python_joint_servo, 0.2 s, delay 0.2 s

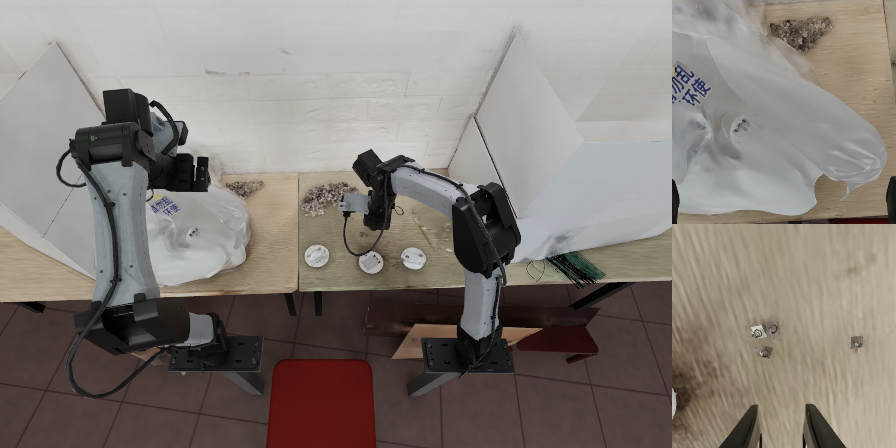R joints 33 113 87 -57 1 -48, 333 -85 57, 9 5 -99, 98 -15 9, 22. L joints 12 76 98 -83 6 10, 274 341 306, 49 0 -87, 1 -100 1, 98. Camera -186 41 867, 54 -2 -84, 0 -100 3
right.servo_j([0.583, 1.979, 1.514, -0.998, 0.012, -0.842])
right.gripper.move(0.022)
left.servo_j([0.217, 1.331, 1.714, -1.454, 0.109, 0.180])
left.gripper.move(0.098)

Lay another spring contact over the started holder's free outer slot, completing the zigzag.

right.servo_j([0.600, 2.074, 1.575, -1.019, 0.008, -0.844])
right.gripper.move(0.023)
